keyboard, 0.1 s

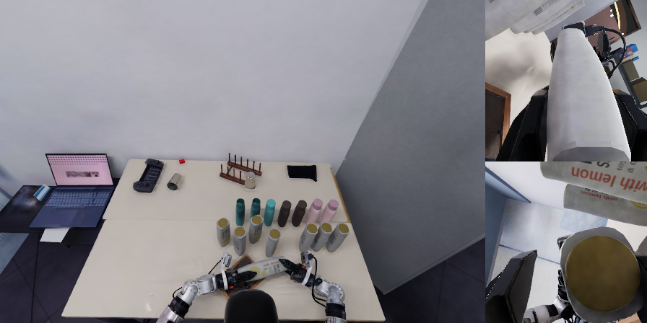R 155 874 321, -87 -22 45, -10 96 27, 63. L 52 886 286, 97 3 25, 15 -87 -47, 39. Camera 1009, 1 72 69, 100 -2 0

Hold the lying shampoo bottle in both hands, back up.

R> z3 L> i1 x24
